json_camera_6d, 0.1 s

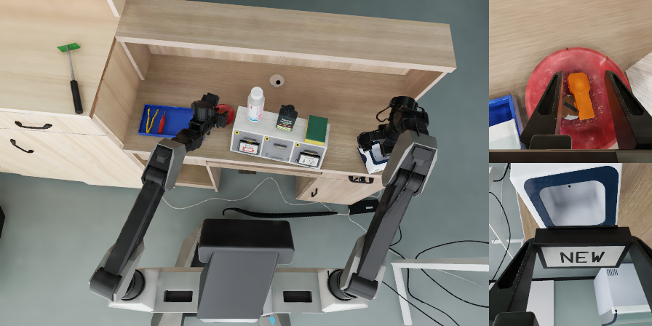R 498 -62 983, 25 25 94, -8 -96 28, 76. L -90 -207 1103, 40 -53 75, 91 34 -24, 35. Camera 1018, 1 -33 -94
{"right": {"position": [0.498, -0.062, 0.983], "rotation": [-0.966, 0.140, 0.218, -0.076, -0.957, 0.278], "gripper": 0.076}, "left": {"position": [-0.090, -0.207, 1.103], "rotation": [0.131, -0.775, -0.618, 0.909, 0.343, -0.237], "gripper": 0.035}}

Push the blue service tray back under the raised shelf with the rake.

{"right": {"position": [0.487, -0.060, 0.982], "rotation": [-0.974, 0.087, 0.209, -0.033, -0.969, 0.246], "gripper": 0.035}, "left": {"position": [-0.090, -0.207, 1.091], "rotation": [0.131, -0.779, -0.613, 0.909, 0.341, -0.239], "gripper": 0.036}}
